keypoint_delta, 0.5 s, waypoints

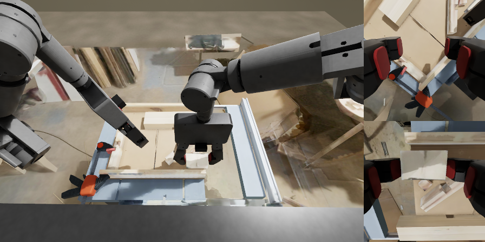R 65 686 332, 0 100 1, -100 0 1, 77. L -187 551 385, 19 97 17, 63 1 -78, 106. Base. Camera 740, 0 78 62, 100 0 0

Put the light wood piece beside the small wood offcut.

R499516500496500499505500499 L500500500503500496497500503 B500500500
